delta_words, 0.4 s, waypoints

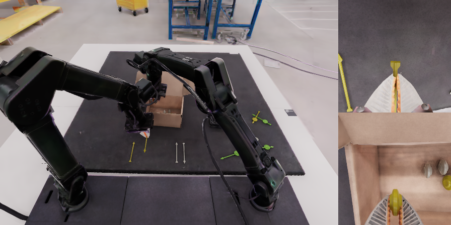R -64 532 630, -5 97 23, 99 9 -13, 9. L -87 560 457, 23 97 9, 97 -22 -6, 2. Camera 629, 0 69 72, 100 0 0

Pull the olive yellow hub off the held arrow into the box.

R right 15 down 37 near 7 tipnear 3 ccw 1 tipright 5 close 9 L left 27 down 30 near 10 tipaway 1 ccw 2 tipleft 12 close 2
